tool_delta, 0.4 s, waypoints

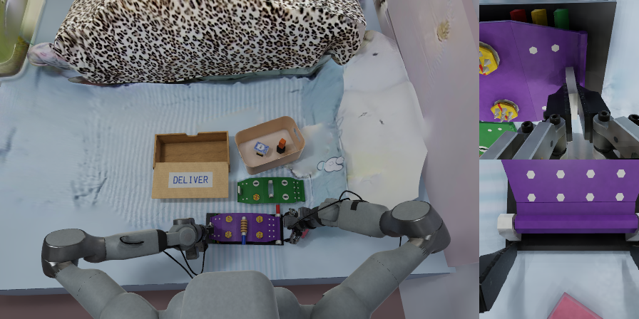R 172 1397 294, -45 89 1, 3 0 100, 99. L -132 1385 300, 24 91 33, -97 25 2, 7. Camera 1418, -1 91 40, 100 1 0

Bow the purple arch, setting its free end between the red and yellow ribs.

R508501502500500500501 L499498496496500501493
